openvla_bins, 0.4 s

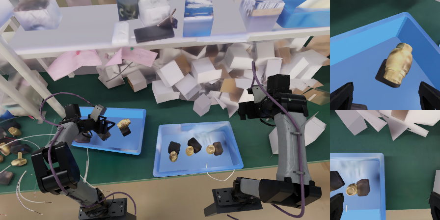R 359 5 760, 0 9 100, 100 -8 1, 90. L -295 60 946, 58 -9 81, 78 36 -52, 69. Camera 965, -2 -55 -83

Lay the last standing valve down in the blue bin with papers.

128 128 128 128 128 128 255 138 140 139 164 161 163 206
